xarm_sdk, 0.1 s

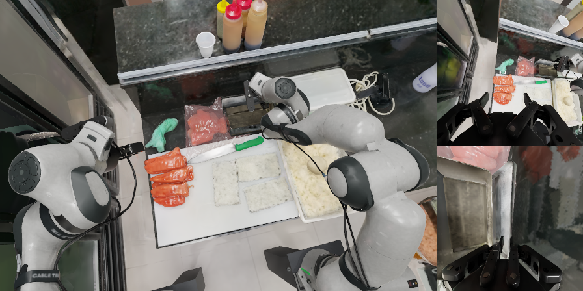R 754 -271 101, 46 -2 -89, 89 -2 46, 20. L 504 256 402, 34 -24 -91, 0 -97 25, 89. Camera 216 50 1144, 31 -8 -95, -24 -97 0
right.set_servo_cartesian([754.1, -271.3, 100.8, 152.8, 0.3, 88.4])
right.set_gripper_position(191)
left.set_servo_cartesian([504.1, 256.1, 401.9, 164.4, -19.2, 5.2])
left.set_gripper_position(848)

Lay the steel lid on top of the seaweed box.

right.set_servo_cartesian([739.7, -274.0, 135.7, 152.7, 0.3, 87.5])
right.set_gripper_position(0)
left.set_servo_cartesian([503.9, 256.3, 401.8, 164.4, -19.2, 5.2])
left.set_gripper_position(846)
